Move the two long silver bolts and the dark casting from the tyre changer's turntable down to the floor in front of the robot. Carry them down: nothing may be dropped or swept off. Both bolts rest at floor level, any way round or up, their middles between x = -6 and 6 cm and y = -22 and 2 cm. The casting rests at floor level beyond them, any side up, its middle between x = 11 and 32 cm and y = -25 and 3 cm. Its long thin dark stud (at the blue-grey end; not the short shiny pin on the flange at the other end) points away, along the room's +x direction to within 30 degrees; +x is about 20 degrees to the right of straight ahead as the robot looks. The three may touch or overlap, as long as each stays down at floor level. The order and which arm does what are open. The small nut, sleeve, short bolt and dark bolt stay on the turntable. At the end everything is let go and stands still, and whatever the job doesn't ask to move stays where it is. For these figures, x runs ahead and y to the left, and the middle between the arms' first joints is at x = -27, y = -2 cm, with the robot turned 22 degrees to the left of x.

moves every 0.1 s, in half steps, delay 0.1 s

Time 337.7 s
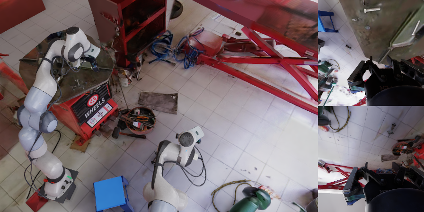C555 R544843427515587547404502527088e491804287 L397801534516598515466492594057e338781426

L374506604506518499500
L381504601508516498500
L403500586506516499500
L419496573506514501500
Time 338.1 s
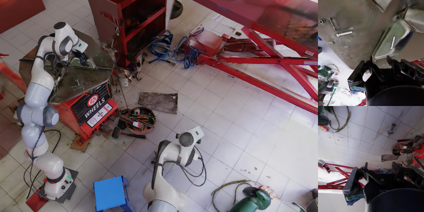C555 R544843427515587547404502527088e491804287 L377805550517597515471490595057e336784434

L439492555504512501500
L451490540504512501500
L461486528504510501500
L463486521502510500500
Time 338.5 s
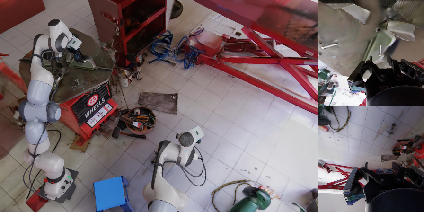C555 R544843427515587547404502527088e491804287 L368807560518597516475488596057e335788442

L473484509502508500500
L480482502502506500500
L487482498502506500500
L491482494502506500500
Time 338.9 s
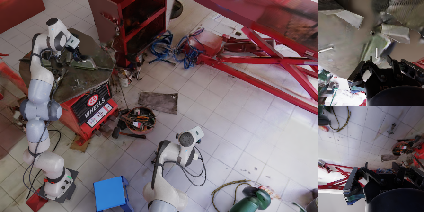C555 R544843427515587547404502527088e491804287 L365807563518597517476488596057e335790445

L490482492500506500500
L488484492
L489484494
L489484494
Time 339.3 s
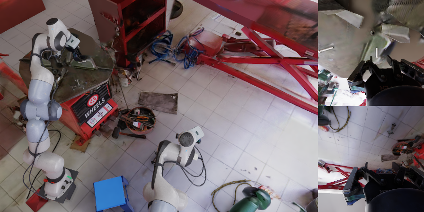C555 R544843427515587547404502527088e491804287 L365807563518597517476488596057e335790445

L489484494
L487484494
L487484494
L487484494
